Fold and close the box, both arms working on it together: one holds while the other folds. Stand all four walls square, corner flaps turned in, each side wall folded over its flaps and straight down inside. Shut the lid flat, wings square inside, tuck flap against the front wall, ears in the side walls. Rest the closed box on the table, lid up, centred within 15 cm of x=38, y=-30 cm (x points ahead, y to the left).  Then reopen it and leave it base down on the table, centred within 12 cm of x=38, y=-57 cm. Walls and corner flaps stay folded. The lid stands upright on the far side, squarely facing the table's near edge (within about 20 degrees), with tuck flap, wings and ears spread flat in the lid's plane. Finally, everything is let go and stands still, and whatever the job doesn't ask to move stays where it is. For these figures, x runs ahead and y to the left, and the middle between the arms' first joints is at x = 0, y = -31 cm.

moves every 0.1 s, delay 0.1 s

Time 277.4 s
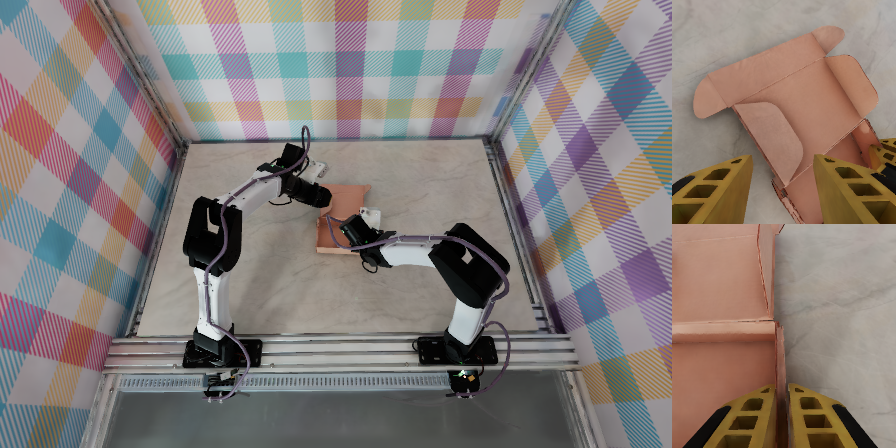C559 R520732379500575566600503496006 L488717403548584527582468452045

R501502499 L496505505484473512506
R501502499 L494511502482473513500
R501502499 L493513500482473514507
R501502499 L493511500482473514505
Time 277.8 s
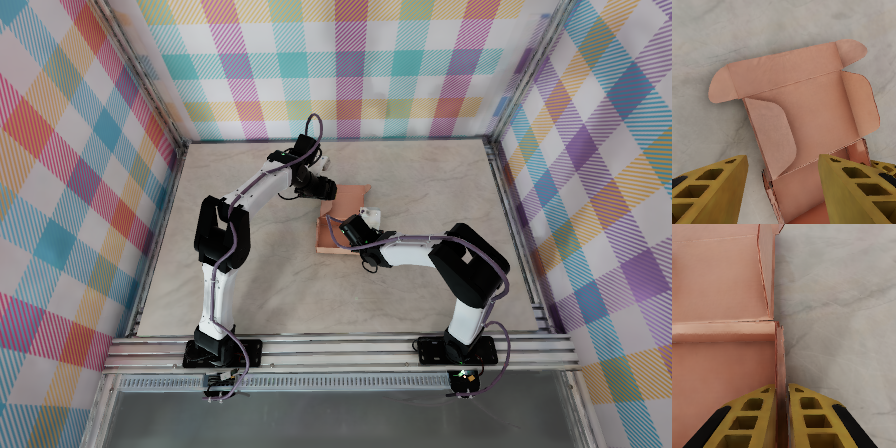C559 R520732379500575566600503496006 L489716404535591524592472472052

R501502499 L493515499487479512500
R501502499 L492519498491486510500
R501502499 L491523497494491509500
R501502499 L493518501497493506500
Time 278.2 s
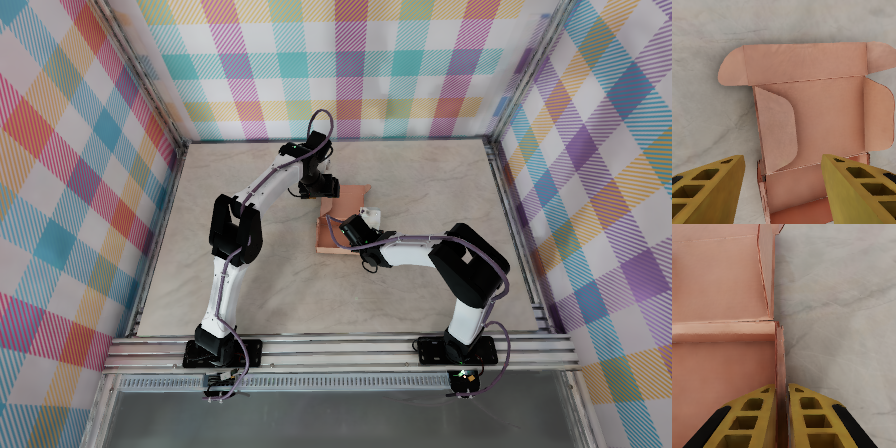C559 R520732379500575566600503496006 L489718403521596517598480490055

R500502498 L497516504499495505500
R500502499 L498516505499496504500
R500502499 L499518504499496504500
R501501499 L499521504499497504500
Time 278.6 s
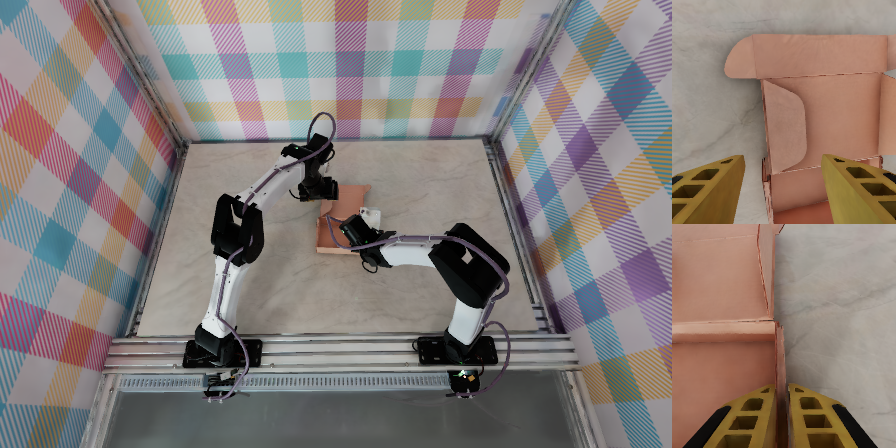C559 R520732379500575566600503496006 L488720403518597517598483492055

L499520505500497504500
L499518505500497504500
L499517505499497503500
L499516506499497502500
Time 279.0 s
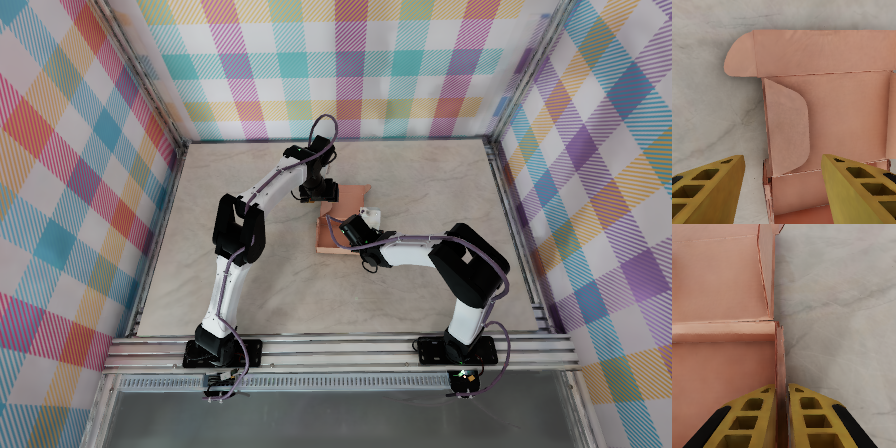C559 R520732379500575566600503496006 L488721403516597517599485492055

L499515506500497502500
L499513506500497502500
L500510506501497501500
L500505505
